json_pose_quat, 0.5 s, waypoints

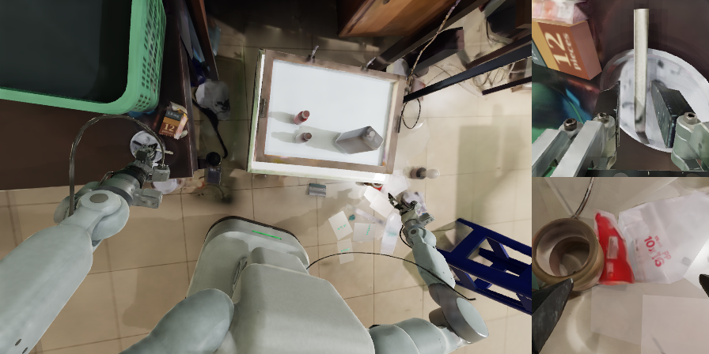R 451 -695 156, 57 -9 -82, -17 -99 0, 100. L 301 530 433, 51 15 -84, -86 8 -51, 24. Camera 344 249 1089, -3 -17 -99, 32 -94 15
{"right": {"position": [0.451, -0.695, 0.156], "rotation": [0.024, 0.950, -0.082, 0.302], "gripper": 0.100}, "left": {"position": [0.301, 0.530, 0.433], "rotation": [0.248, -0.668, 0.690, -0.129], "gripper": 0.024}}

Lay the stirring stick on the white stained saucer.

{"right": {"rotation": [0.027, 0.951, -0.084, 0.298], "gripper": 0.101}, "left": {"position": [0.276, 0.521, 0.473], "rotation": [0.237, -0.673, 0.688, -0.132], "gripper": 0.060}}
